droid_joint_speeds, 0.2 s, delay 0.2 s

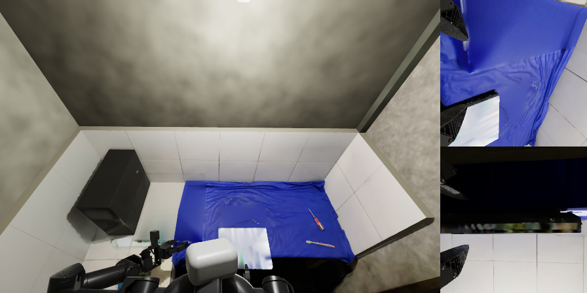R joints 5 -35 81 -87 14 50 -84, 227 -195 20, 100 1 2, -2 -1 100, 70. L joints 1 92 -53 -132 94 -12 5, 330 192 149, 58 -58 -58, -27 -80 53, 92. Camera -45 -29 1367, 70 0 -72, 1 -100 1

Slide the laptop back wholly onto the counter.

[0.09, -0.58, 0.07, -1.51, 0.28, 0.95, 1.05, 0.24, 0.00, 0.00, 0.00, 0.00, 0.00, 0.00, 0.00, 0.00]
